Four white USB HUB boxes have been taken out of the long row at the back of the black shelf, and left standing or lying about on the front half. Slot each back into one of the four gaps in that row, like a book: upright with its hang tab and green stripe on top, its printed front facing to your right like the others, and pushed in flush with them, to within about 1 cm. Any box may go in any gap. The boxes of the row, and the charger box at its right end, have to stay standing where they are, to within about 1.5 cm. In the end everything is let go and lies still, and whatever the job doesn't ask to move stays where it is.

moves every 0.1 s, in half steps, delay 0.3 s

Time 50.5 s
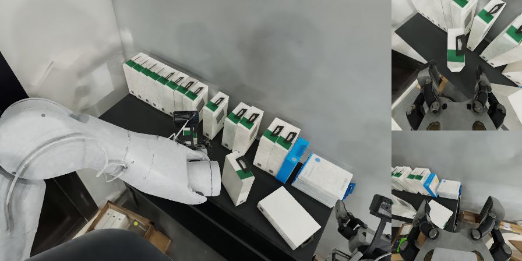C551 R596641308540532586590503456121e553689213 L501671375495555583600498508082e444580311

L499506511
L499512511
L498514510e517498489
L499514511e520496483
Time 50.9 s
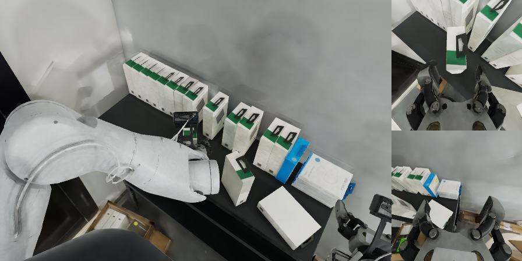C551 R596641308540532586590503456121e553689213 L501674377494555583600498508082e447580310

L499506511
L498504507
L498504501
hold
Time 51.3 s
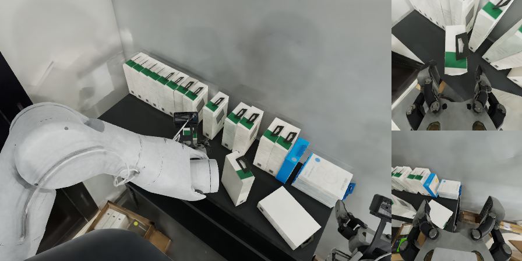C551 R596641308540532586590503456121e553689213 L501676379495556583600498508082e450581309

hold
hold
L500502500497500500460
L500500500497500500460
L500498500500500500460
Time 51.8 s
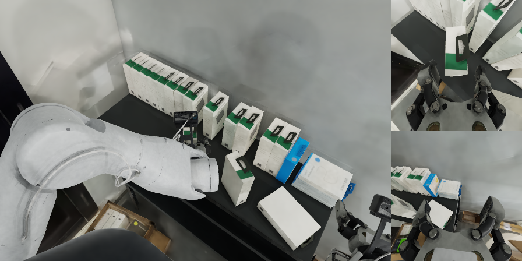C551 R596641308540532586590503456121e553689213 L501676380494555583600498508082e450581309

L500498500500500500474
L500500500500500500484
L500500500500500500488
L500500500500500500489
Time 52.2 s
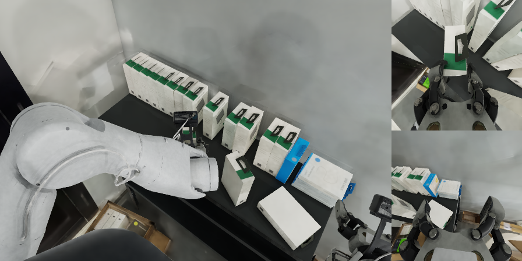C551 R596641308540532586590503456121e553689213 L501677380494556582600498508039e450581309

L500500500500500500489
L495488512500510500490
L488478523500518500490
L482482528502526499490
L484494527502534499490
L480504522498534501490
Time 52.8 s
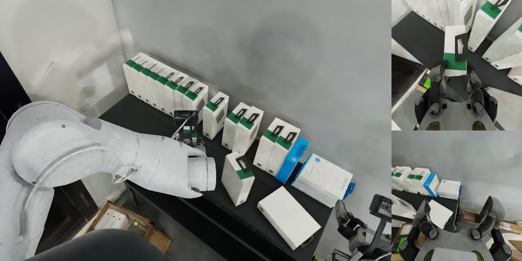C551 R596641308540532586590503456121e553689213 L501676381499556583600499503037e447580310

L480502520498528501490
L486500514500520500490
L488500513500516500490
L490502513500516500490
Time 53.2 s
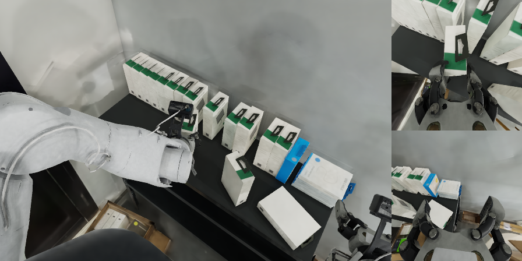C551 R596641308540532586590503456121e553689213 L499674385518556581598499479037e437577312

L489502515500516500490
L489502515500516500490
L489500512500512500490
L492500506
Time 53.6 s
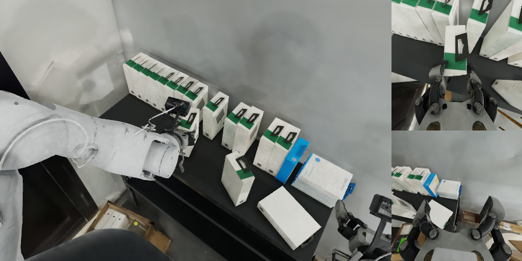C551 R596641308540532586590503456121e553689213 L498675387529556577594498466037e432576313

hold
hold
hold
L503494510491504502490
